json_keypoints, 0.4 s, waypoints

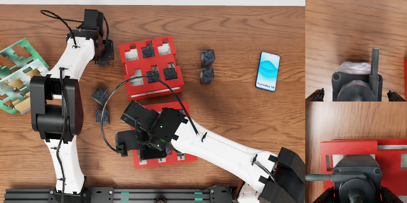R 148 48 135, -6 24 -97, 99 11 -3, 41. L 500 216 68, 35 3 -94, 9 -100 0, 54. Camera 31 31 903, 32 0 -95, -1 -100 0
{"right": {"points": [154.5, 19.9, 251.8, 117.2, 44.9, 136.4, 178.2, 51.9, 134.5]}, "left": {"points": [457.9, 212.1, 180.1, 503.1, 178.7, 67.8, 496.2, 252.5, 67.6]}}

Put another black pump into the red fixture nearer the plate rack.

{"right": {"points": [150.6, 12.5, 212.3, 136.1, 41.6, 96.4, 156.0, 43.8, 96.2]}, "left": {"points": [459.1, 211.0, 191.6, 503.8, 204.6, 80.0, 502.0, 224.5, 79.9]}}
